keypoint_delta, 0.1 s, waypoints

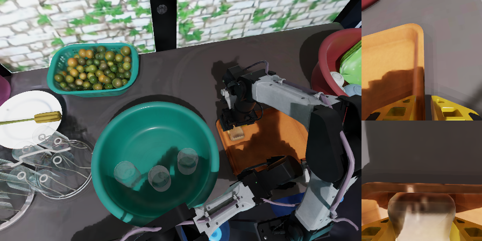R 193 678 302, 1 100 -6, 97 1 26, 46. L 368 683 157, 77 53 36, 23 30 -93, 12. Camera 700, 0 90 43, 100 0 0

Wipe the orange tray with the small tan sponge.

R545496499507502502495500498 L500502498495502505498506494
